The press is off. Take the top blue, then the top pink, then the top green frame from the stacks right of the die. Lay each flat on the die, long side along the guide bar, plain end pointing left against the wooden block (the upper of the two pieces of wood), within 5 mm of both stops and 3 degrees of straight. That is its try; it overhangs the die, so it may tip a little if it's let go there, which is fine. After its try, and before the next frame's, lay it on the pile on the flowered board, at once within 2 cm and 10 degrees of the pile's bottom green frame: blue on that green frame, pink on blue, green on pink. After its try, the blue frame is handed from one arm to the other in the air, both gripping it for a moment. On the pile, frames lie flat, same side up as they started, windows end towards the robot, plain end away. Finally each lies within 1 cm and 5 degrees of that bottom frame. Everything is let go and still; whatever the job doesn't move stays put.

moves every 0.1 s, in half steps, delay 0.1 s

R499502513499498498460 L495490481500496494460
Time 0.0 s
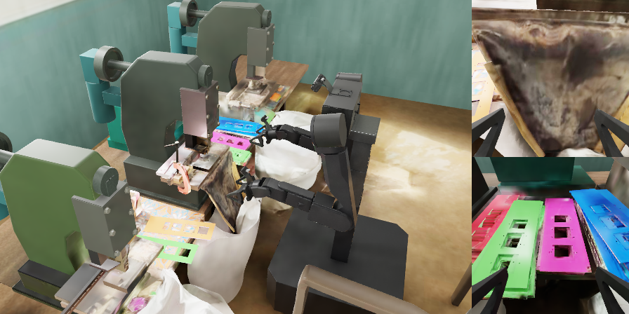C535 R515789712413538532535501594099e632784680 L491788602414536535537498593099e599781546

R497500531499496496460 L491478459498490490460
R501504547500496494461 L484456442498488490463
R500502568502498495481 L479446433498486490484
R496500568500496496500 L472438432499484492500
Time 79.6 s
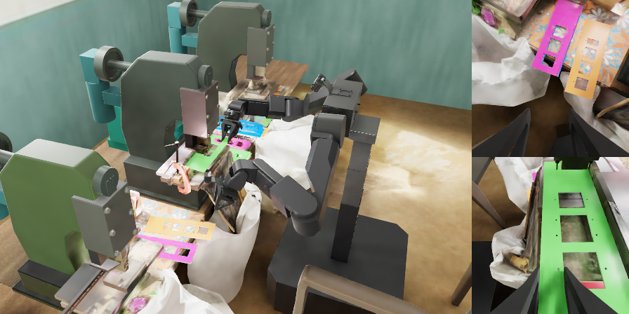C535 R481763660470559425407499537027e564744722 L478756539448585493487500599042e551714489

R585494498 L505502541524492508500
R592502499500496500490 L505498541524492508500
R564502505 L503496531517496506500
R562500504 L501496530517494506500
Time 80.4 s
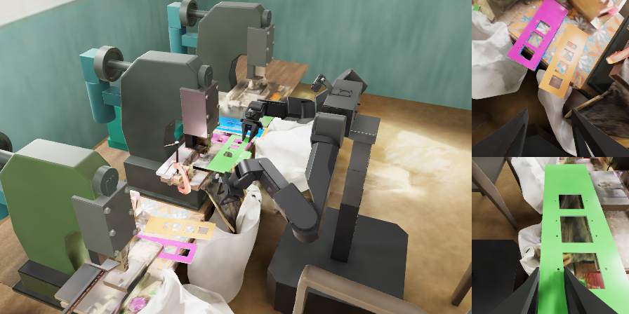C535 R507761656471558424406500535027e584751729 L481758550442581507475474593047e553732494

R566498494500504506490 L501494532521490509500
R584508491505502507490 L503496542525490510500e508578542
R549518472511504517490 L509498550530488510500e510590554
R504522455518508530490 L506498555537484512500
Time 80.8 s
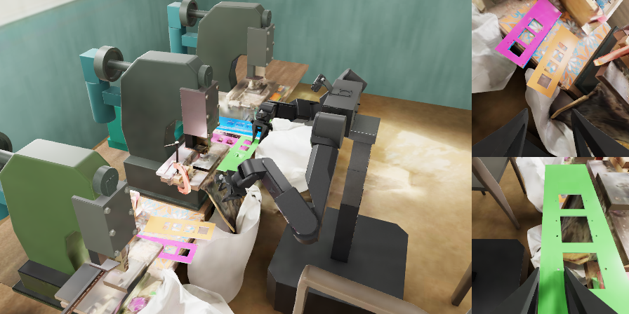C535 R518761653466558426407493537027e593755729 L482758555438577513469461587047e555742499

R488518434512506532490 L509494557535484512500
R488516423510502532490 L508492555535484512500
R499510458504502516490 L504490537523494508500
R498516462506504515490 L505494536523492508500
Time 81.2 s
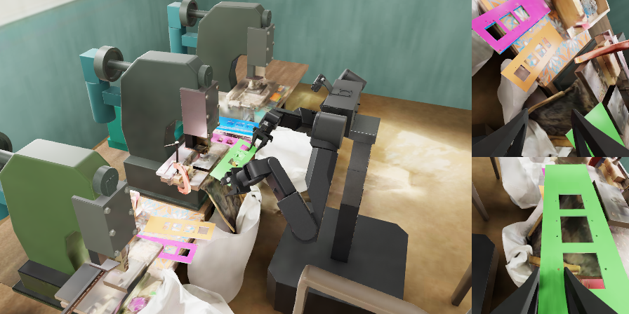C535 R513766643449557435414468539027e593765719 L485758564431569522464441572047e558759512

R485524454514506527490 L504492537528484511500e522578590
R502520450504500511490 L507498540524490506500e520572585
R504518443506500515490 L508502548527492504500
R486524452514506527490 L500490534526484512500
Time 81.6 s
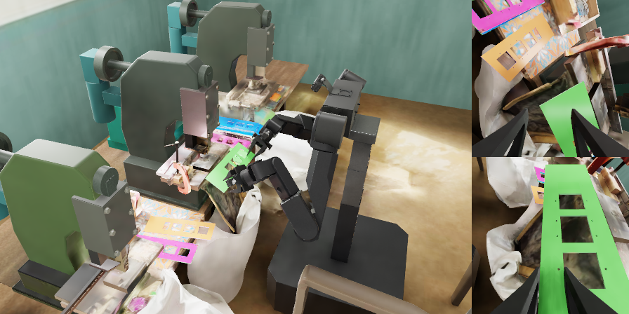C535 R510768635440554441420455539027e592770711 L487759571428564527461430560047e562770524

R502526454506502510490 L504496539524492508500
R505526445506500510490 L506496538524492508500
R483532455516508524490 L504492533527484509500e542550625
R499532458507502512490 L511500539525490503500e535544619
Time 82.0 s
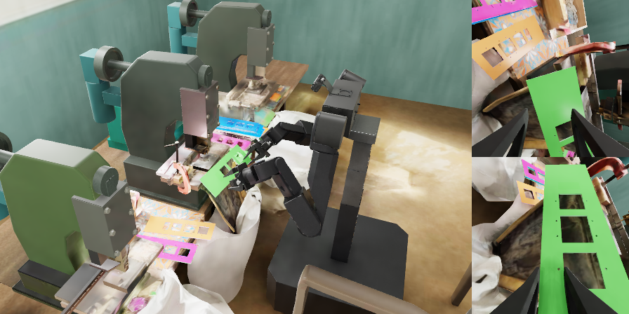C535 R506770629428548450432437537027e591774704 L486757574421555528462421549047e567778537

R503542447507500508490 L504508554525492503500
R484542459514508520490 L492502546519488510500
R495544459510504509490 L500512551522494502500
R503544458508500503490 L495518543512498498500
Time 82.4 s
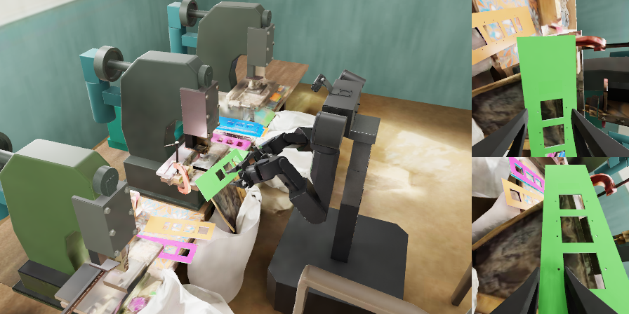C535 R501773618418536456448422533027e590776696 L488758584416545530463412530047e577786562

R492538473511506511490 L485516529
R493540471510504509490e504512466 L489524538505502496500
R503536475 L492518535505502496500
R505534485504502499490 L493518526504502494500
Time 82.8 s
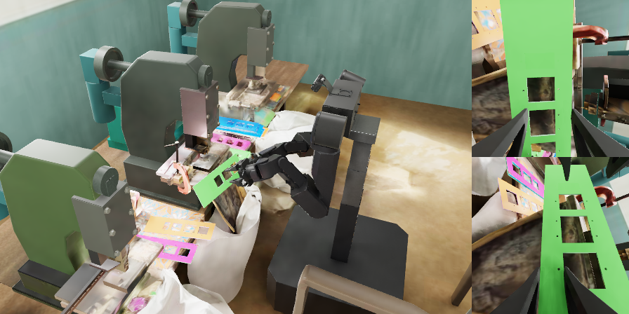C535 R499775612414530460456415530027e588778690 L487759588415544529464411528047e580786570

R499530492506504504490 L491516527e495500504
R501532485505504502490 L489516528e496500501
R502532484504502500490 L491514527
R505528492 L494512517
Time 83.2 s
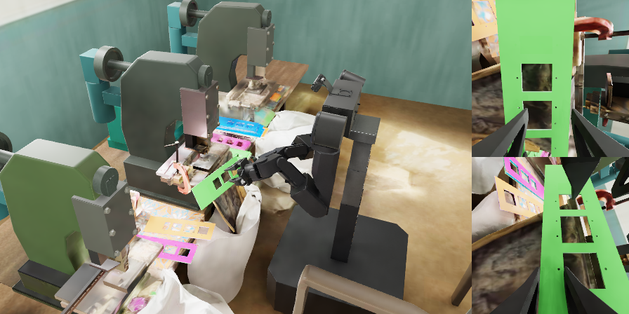C535 R498777609411527462461412528027e588779687 L486761591415544530464411527047e580786571

R504526494504502499490 L495512519
R502524493504504500490 L493514522
R501528487504502500490 L492516524e497500499
R503528492 L495516526e498500494
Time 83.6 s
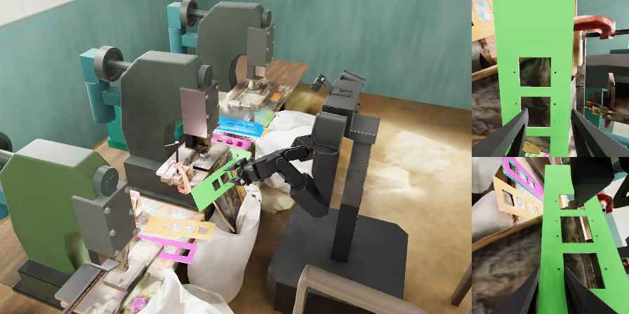C535 R497777608410525463464411527027e587779686 L486761592415544529464411528047e580786571

R506528500 L496510517
R508522503 L496508506
R508520503 L497508508
R508520503 L495506508
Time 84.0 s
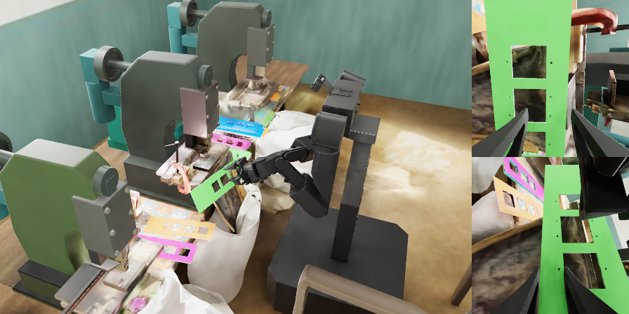C535 R497778606410524463465410527027e587779685 L485762594415543530464411526047e579786571

R506518504 L495508508
R501512504 L496506506
R501508504 L499504503
R501506504
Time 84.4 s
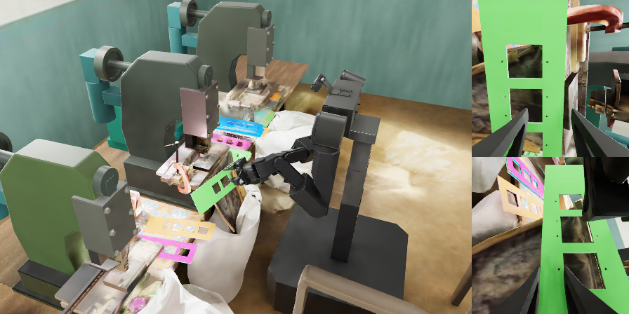C535 R497780606410526464464411527027e588779684 L485763595416545531463411527047e579786571

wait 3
L491502504
L483506506501500502500
L481506507
L485506506504498500500
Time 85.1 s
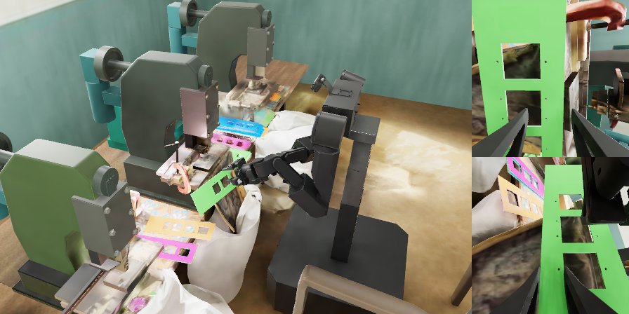C535 R498780606410526464464411527027e588779684 L484764596416544531463411528047e579786571

L484504504
L485504506e491500493
L486504508504500500500e489500487
L489500498
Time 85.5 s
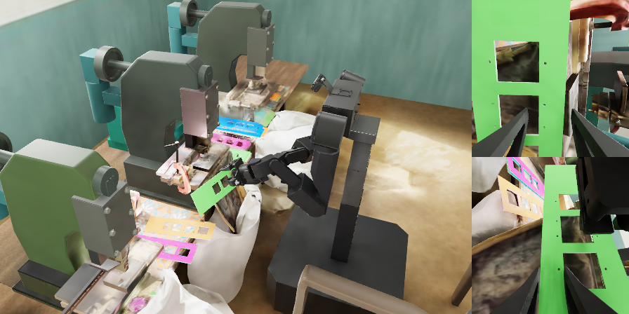C535 R498780606410526464464411527027e588779684 L481765598416543532463410525047e578786572

L495500498
L497498497
L497496497
L497496497
L497496499
L497496499
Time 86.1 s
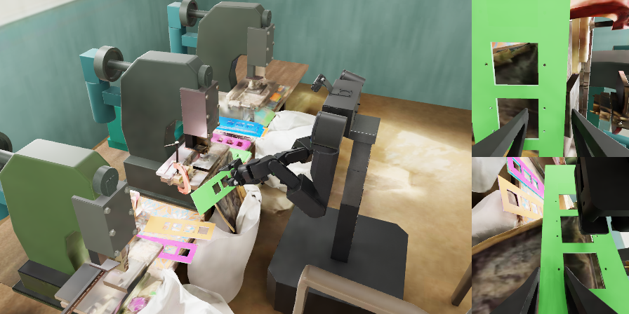C535 R498780606410526464464411527027e588779684 L480766598416543533464410526047e577786570

hold
hold
hold
L501500497500500500460
L499500498500500500460
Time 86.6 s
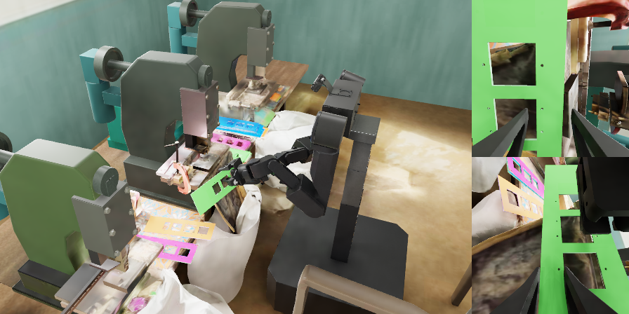C535 R498780606410526464464411527027e588779684 L480765598416543533464410525040e577786570

L501500497500500500468
L500500500500500500474
L499500498500498500474
L500500500500500500474
